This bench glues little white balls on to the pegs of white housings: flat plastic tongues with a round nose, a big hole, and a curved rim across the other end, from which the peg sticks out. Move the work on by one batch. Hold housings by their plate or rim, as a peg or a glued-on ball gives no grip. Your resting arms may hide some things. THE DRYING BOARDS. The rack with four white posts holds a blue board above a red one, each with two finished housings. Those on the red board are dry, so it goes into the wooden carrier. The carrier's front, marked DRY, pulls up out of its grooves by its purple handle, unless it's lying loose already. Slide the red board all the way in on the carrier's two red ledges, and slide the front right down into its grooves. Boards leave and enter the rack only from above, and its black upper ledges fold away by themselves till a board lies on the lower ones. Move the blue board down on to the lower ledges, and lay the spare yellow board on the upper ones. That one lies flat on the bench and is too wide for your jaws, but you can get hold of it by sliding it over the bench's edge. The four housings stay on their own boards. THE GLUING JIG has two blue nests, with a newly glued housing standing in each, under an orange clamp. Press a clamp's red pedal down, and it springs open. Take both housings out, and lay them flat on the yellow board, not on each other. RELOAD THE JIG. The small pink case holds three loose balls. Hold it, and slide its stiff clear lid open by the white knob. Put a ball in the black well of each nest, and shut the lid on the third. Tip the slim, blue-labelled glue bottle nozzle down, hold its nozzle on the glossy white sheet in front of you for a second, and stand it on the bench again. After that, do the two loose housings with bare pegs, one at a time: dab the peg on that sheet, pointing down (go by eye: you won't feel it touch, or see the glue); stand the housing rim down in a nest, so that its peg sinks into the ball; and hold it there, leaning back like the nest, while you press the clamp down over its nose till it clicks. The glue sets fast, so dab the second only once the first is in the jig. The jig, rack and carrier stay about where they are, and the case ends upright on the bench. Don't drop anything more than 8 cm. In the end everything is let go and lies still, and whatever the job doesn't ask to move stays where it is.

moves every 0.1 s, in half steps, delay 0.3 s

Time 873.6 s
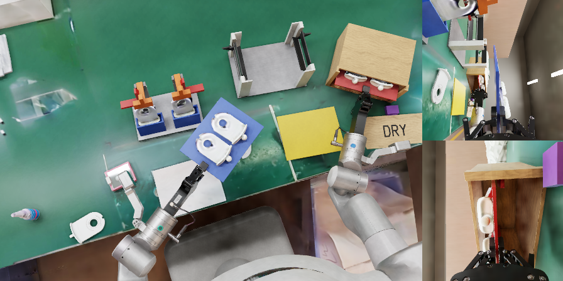C577 R605743346528500596501600500004e603702215 L496722289559501580500400501004e467702160

R505500514
R505504514
R507502514
R507502514
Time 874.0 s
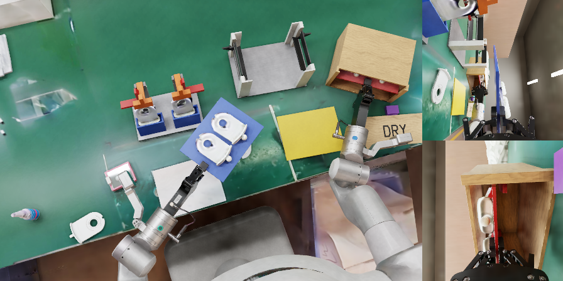C577 R606743350528500596501600500004e603703218 L496722289559501580500400501004e467702160

R505502514
R505502514
R504502509
R503502503
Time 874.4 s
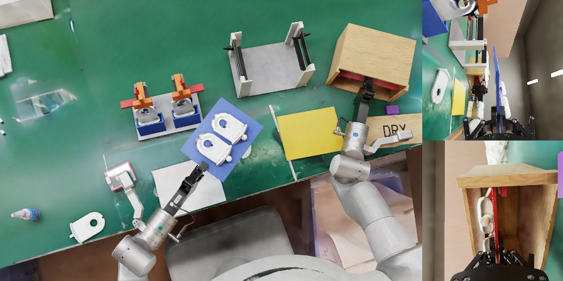C577 R607743353528500596501600500004e602704221 L496722289559501580500400501004e467702160

R502502501
hold
hold
R502500501500500500521
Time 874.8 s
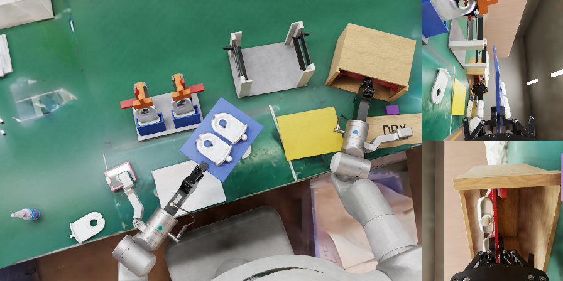C577 R607743354528500596501600500004e602704222 L496722289559501580500400501004e467702160

R500498500500500500521
R491500471500500500517
R484502442
R483510431
R467508437496492499500
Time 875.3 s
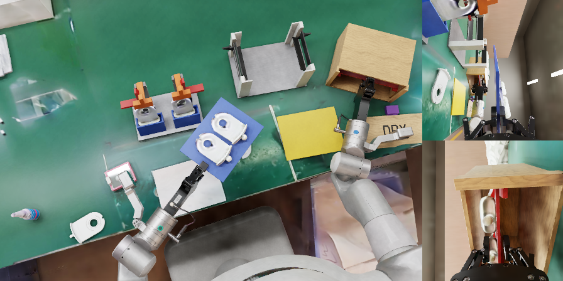C577 R607743354528500596501600500020e602704222 L496722289559501580500400501004e467702160

R449500441496484499500
R446500444498480501500
R445496450498476501500
R442494454496474499500
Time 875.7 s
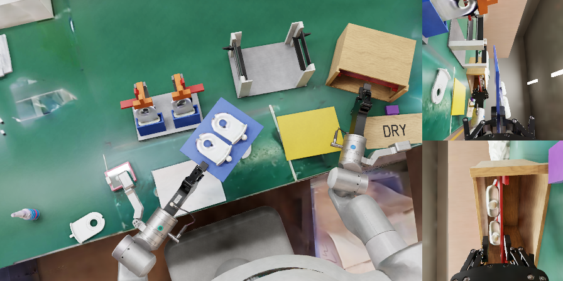C577 R602741343525499597501600501023e604701212 L496722289559501580500400501004e467702160

R438492455497474497500
R461498469496482499500e512482476
R459498468498482499500
R450492462498478499500
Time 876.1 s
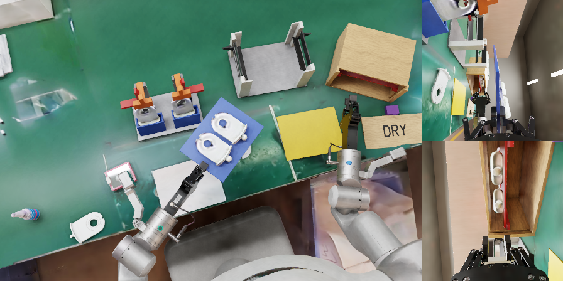C577 R590739334508499600501600501023e608697205 L496722289559501580500400501004e467702160

R438492455496474499500
R461496469496482499500
R459498466496482499500
R446494461498478499500
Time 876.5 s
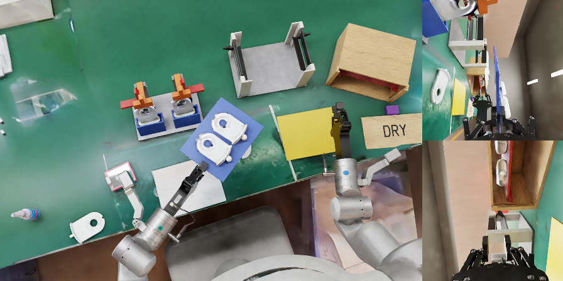C577 R580736328494499600501600501023e612693201 L496722289559501580500400501004e467702160

R436492454498474501500
R461496469498482501500
R461496469498482499500
R446492461498476499500
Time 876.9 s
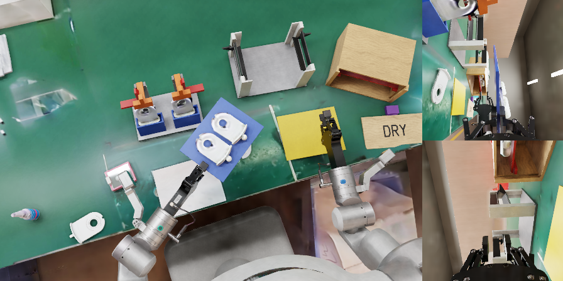C577 R571734322479500598501600500023e616688199 L496722289559501580500400501004e467702160

R436490454496472499500
R461496469496482499500
R461496469498482499500e508488494
R446492461498478499500e509488496
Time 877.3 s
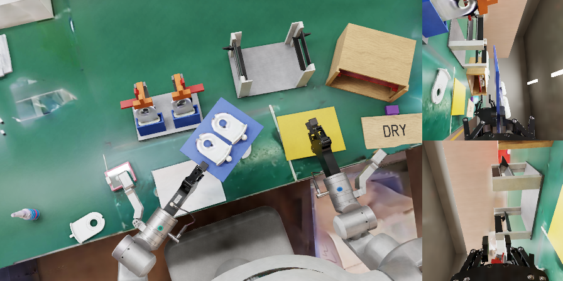C577 R561731316465500594500600500023e620685199 L496722289559501580500400501004e467702160

R439488457498476499500
R461494469498482499500
R461496469498482499500
R448492461498478499500
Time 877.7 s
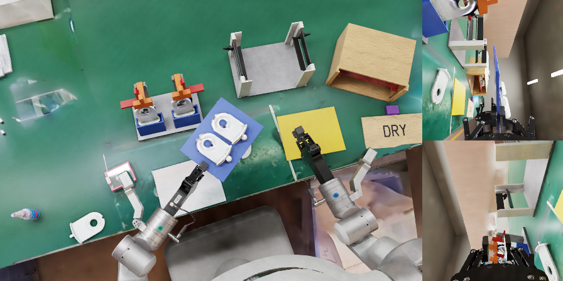C577 R552729310454500589501600500023e623682199 L496722289559501580500400501004e467702160

R436488454496472499500
R461494469496482499500
R461494469498482499500
R446492461498478499500
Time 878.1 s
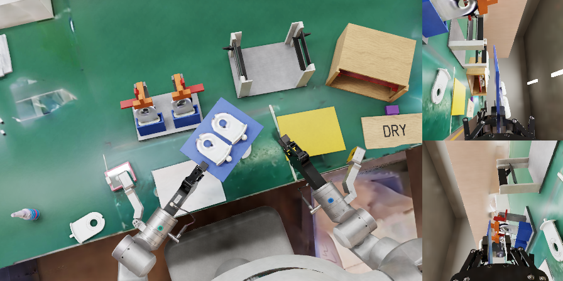C577 R541726303439501580501600500023e626680201 L496722289559501580500400501004e467702160

R437486456498474499500
R460490473500482500500
R461494483500486500500
R454496488500486500500
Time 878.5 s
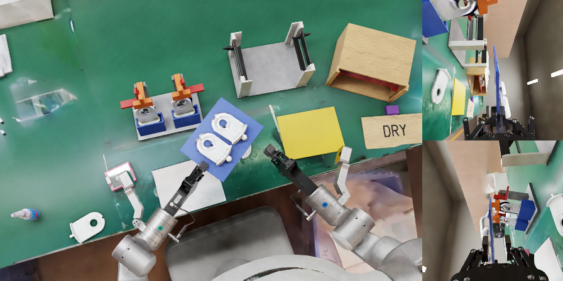C577 R531724296428502570501600498023e628679204 L496722289559501580500400501004e467702160

R453492490500486500500
R467494493500490500500
R475496502
R479500509
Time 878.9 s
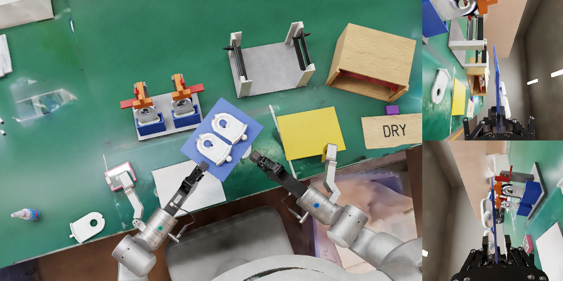C577 R523722293421502562501600499023e629680207 L496722289559501580500400501004e467702160

R480500511e482518497
R483502508e485516496
R487502509
R490502508
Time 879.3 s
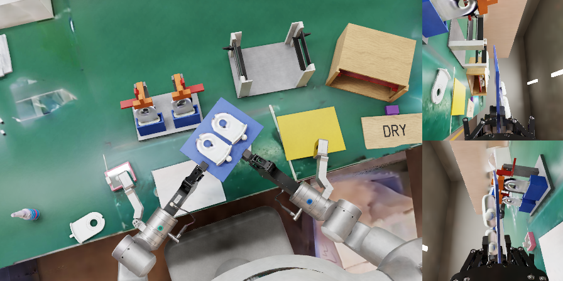C577 R518721294419502559501600499023e627683209 L496722289559501580500400501004e467702160

R488504505
R486504505
R489504503
R494502500
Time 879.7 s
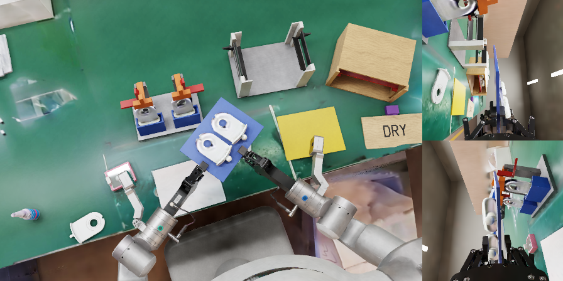C577 R516721296419502559501600499023e625685209 L496722289559501580500400501004e467702160

R497504497
R497504497
R499504498
R499504498
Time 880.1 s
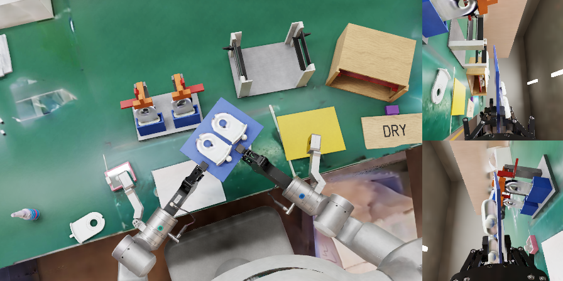C577 R514721296419502559501600499024e624687210 L496722289559501580500400501004e467702160

R499504498
R499504498
R499504498
R499502498
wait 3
R501500498500500500476
R501500498500500500476
R501502498500500500486
R501500498
hold
hold
